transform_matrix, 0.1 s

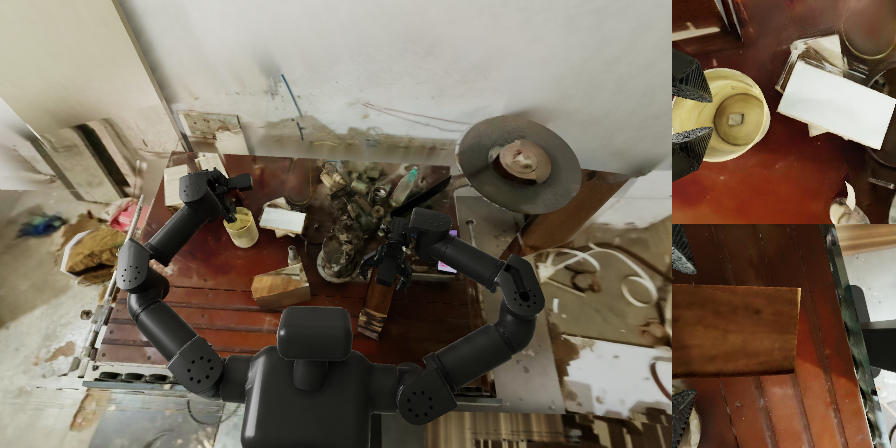R 311 -183 203, -28 7 -96, 26 97 -1, 95. L 558 338 175, 10 -11 -99, -97 -25 -7, 24. Camera -81 -49 1307, 49 2 -87, 5 -100 1
right matrix: -0.925 0.258 -0.277 0.311 0.249 0.966 0.068 -0.183 0.286 -0.006 -0.958 0.203; gripper: 0.095
left matrix: 0.241 -0.966 0.096 0.558 -0.962 -0.251 -0.110 0.338 0.131 -0.065 -0.989 0.175; gripper: 0.024

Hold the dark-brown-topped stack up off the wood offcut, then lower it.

right matrix: -0.924 0.259 -0.282 0.305 0.250 0.966 0.068 -0.182 0.290 -0.007 -0.957 0.189
left gripper: 0.025
